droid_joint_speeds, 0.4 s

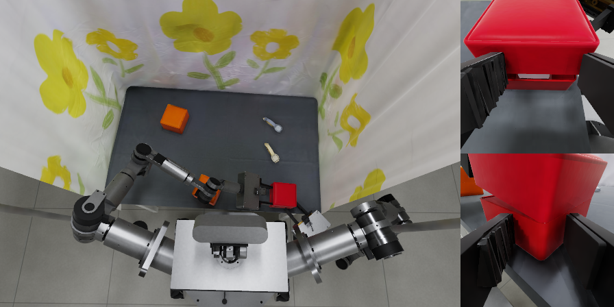R joints -92 63 -4 -81 72 -84 -43, 136 -263 23, 76 64 -14, 65 -76 0, 44. L joints 19 92 2 -94 -24 37 -47, 175 -156 78, -3 -75 -66, -100 3 0, 60. Camera -27 -3 1301, 30 1 -95, 3 -100 0

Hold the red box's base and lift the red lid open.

[0.00, 0.00, 0.00, 0.00, 0.00, 0.00, 0.00, 0.39, -0.27, 0.09, 0.00, 0.00, -0.33, 0.15, 0.00, 0.18]
